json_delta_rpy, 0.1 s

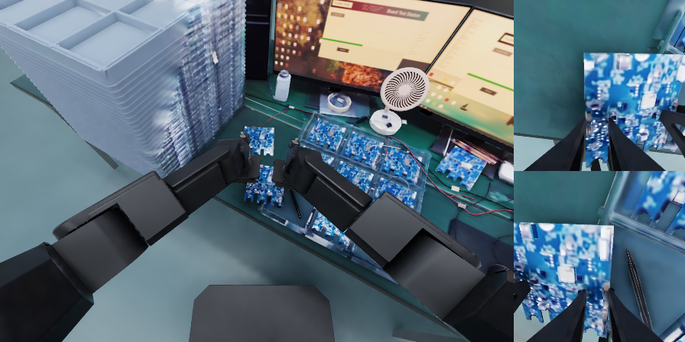R 534 -49 62, 11 22 -97, -11 -97 -23, 23. L 548 46 65, 6 -24 -97, -10 -97 23, 22. Base. Camera 216 25 677, 51 0 -86, 1 -100 0

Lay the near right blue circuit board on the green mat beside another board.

{"right": {"grip": 0.22}, "base": {"forward": 2.9, "left": 4.0, "turn_left": 0.5}}
